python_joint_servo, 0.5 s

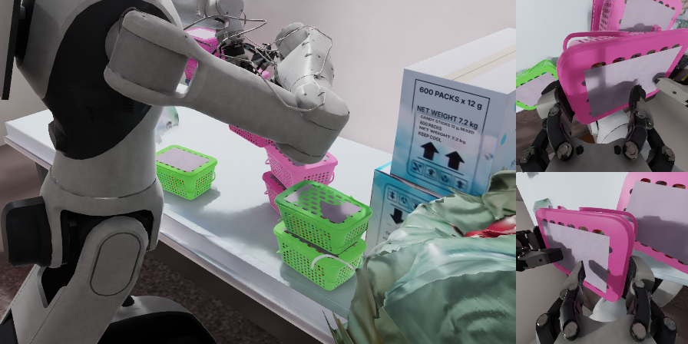R joints -19 -65 18 -94 19 47 50, 409 69 309, 9 59 -80, 16 -80 -57, 59. L joints 13 -27 -13 -106 -29 42 -57, 392 193 310, 6 -40 -91, 15 -90 41, 83. Camera -234 -1027 833, 42 77 -49, 88 -48 -1
right.servo_j([-0.332, -1.126, 0.315, -1.649, 0.324, 0.825, 0.872])
right.gripper.move(0.059)
left.servo_j([0.234, -0.479, -0.222, -1.855, -0.514, 0.727, -1.002])
left.gripper.move(0.083)

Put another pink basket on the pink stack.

right.servo_j([-0.354, -1.008, 0.375, -1.695, 0.352, 0.808, 0.869])
right.gripper.move(0.056)
left.servo_j([0.191, -0.719, -0.235, -1.674, -0.428, 0.702, -1.108])
left.gripper.move(0.080)
